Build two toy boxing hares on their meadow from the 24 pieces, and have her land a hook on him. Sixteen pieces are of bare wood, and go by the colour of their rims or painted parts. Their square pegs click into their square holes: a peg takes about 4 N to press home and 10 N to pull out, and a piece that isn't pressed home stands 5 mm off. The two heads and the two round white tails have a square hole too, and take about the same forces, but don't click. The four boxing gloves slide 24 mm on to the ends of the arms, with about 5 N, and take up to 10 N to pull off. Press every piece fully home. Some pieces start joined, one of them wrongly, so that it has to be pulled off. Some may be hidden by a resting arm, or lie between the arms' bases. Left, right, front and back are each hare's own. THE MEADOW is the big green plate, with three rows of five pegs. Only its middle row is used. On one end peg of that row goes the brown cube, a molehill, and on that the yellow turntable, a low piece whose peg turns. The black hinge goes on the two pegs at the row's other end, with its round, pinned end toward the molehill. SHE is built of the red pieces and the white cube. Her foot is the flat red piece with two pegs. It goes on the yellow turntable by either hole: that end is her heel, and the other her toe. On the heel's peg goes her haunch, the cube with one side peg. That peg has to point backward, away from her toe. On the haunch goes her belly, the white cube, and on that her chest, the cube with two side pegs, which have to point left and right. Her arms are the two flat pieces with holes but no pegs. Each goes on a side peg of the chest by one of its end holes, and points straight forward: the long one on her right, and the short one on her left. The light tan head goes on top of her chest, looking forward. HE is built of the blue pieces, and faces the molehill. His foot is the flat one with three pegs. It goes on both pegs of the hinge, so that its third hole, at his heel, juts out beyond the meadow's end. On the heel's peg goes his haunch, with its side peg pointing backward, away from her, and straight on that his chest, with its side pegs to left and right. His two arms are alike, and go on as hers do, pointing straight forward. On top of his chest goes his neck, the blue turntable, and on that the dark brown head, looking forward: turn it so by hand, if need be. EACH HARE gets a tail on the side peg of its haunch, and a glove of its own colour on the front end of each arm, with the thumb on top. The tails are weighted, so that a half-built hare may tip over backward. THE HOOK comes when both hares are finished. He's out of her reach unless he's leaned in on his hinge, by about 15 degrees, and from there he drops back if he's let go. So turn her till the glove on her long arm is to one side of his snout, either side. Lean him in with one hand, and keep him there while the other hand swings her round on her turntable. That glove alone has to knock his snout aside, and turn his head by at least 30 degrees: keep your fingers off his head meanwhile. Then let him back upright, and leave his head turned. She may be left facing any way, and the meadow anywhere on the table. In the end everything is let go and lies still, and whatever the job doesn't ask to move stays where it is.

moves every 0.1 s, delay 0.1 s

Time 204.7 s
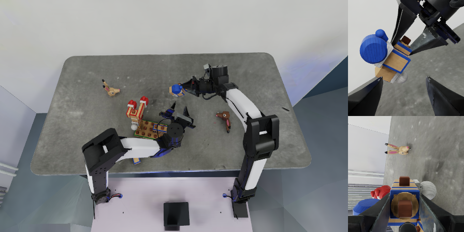C561 R511679387411537526542590514031 L510682367514509599586547483053

L494506496495507521500
L493506494495507521500
L491507493495508521500
L490508493495508520500
L489509492494508520500
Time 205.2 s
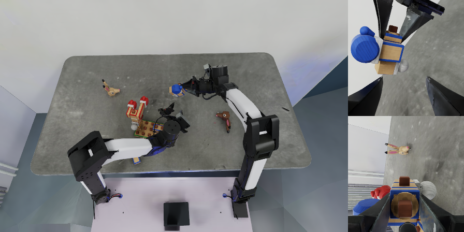C561 R511679387411537526542590514031 L506685365520523595560574469053

L489509490494509520500
L488509489494509519500
L487510489494509519500
L486510488494510519500
L485510486493510519500
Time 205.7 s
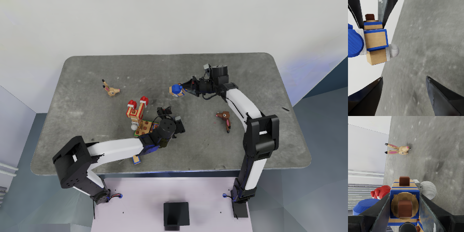C561 R511679387411537526542590514031 L501688361522537590533584457053

R498503490506501494490 L485510485493510518500
R496506480511501489490 L484511484492511518500
R495506474515500486490 L482511483492511517500
R497506475516499485490 L481511481492511517500
R499508476516500483490 L481511480491512517500
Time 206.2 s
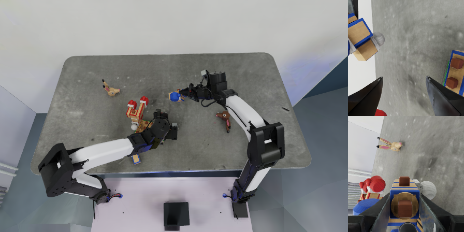C561 R510681380415544530551583523031 L493693354522554581499583445053

R499509475516500483490 L480511479491512517500
R499510474515500483490 L479511478490513516500
R500509476516500484490 L479511477490513515500
R500508477516500484490 L479512476489513515500
R500507477516501484490 L479513475489513515500
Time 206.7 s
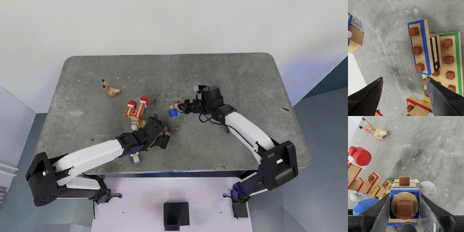C561 R509686365430557542571556543031 L482698344519572567464568437053

R500507477516501484490 L479513475489513514500
R500507478516501484490 L480513476488514513500
R501506478516501484490 L480515476487514513500
R501505478517502484490 L481515475487514513500
R502505478517502484490 L482514475487515512500
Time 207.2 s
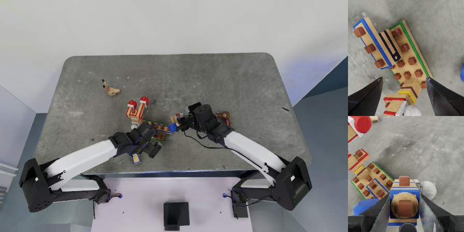C561 R509691351444562555581524554031 L472704334512586549437545437053

R502505478516502484490 L482514475486515511500
R503505479516502485490 L484514475485515509500
R503505480515503486490 L485515476485514509500
R503503484513503488490 L487513478486513507500
R503501487512503490490 L488511479486512506500
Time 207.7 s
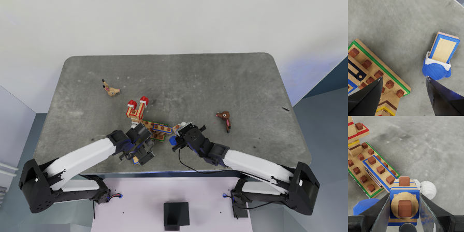C561 R509695338458560568581491558031 L464710324505596528418520446053

R504499489511503491490 L490508480487510504500
R504498491510503492490 L492507481489509503500
R504498493509503494490 L494504484491507502500
R504498495507503496490 L495504487492505502500
R504497496506503497490 L495503488493504502500
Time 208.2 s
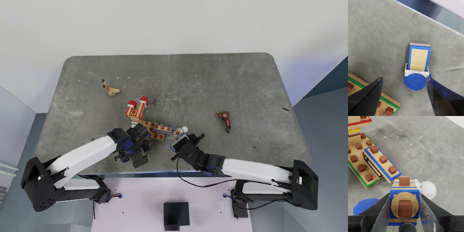C561 R509696332465555576578472556031 L460713318501599513411507456053

R504496496507503497490 L495502489493504501500
R504497496507503496490 L495501489493504500500
R504497496507503497490 L496501489493504500500
R504497497506503497490 L497501489494504500500
R504497499504503498490 L498501492496502500500
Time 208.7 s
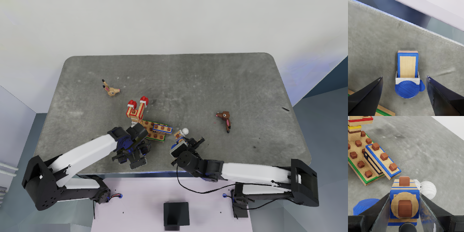C561 R509696328468551580577464553031 L458715315500600505408502461053

R504497502503503499490 L499500494
R504498503502503500490 L499500495
R504498502502502500490 L499500495
R503497502 L499500495
R503497503502502500490 L499500495
